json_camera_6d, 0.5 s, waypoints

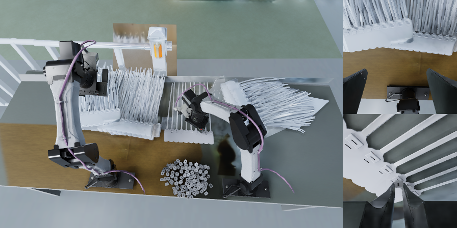R 155 85 1040, -1 49 87, 60 -69 40, 11. L -307 -83 794, 0 1 100, 100 4 0, 87. Camera 969, 1 -49 -87
{"right": {"position": [0.155, 0.085, 1.040], "rotation": [-0.797, -0.528, 0.293, 0.604, -0.692, 0.396], "gripper": 0.011}, "left": {"position": [-0.307, -0.083, 0.794], "rotation": [0.039, -0.999, 0.011, 0.999, 0.039, -0.002], "gripper": 0.087}}

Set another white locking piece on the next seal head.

{"right": {"position": [0.157, 0.091, 1.045], "rotation": [-0.797, -0.516, 0.314, 0.604, -0.687, 0.404], "gripper": 0.000}, "left": {"position": [-0.307, -0.083, 0.794], "rotation": [0.039, -0.999, 0.010, 0.999, 0.039, -0.002], "gripper": 0.087}}
